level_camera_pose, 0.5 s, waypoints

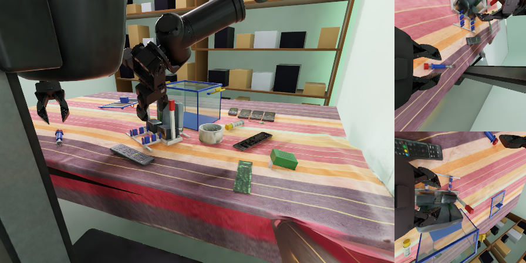R -163 230 729, -13 78 61, 70 -36 62, 61. L -530 250 723, 38 69 -62, -85 0 -52, 40. Camera 321, 0 38 93, 100 0 0
R459557432487578561570464562061 L367563431538569438415500448040

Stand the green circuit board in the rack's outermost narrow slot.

R481532419490581557568463564062 L368563431538569438415500448040
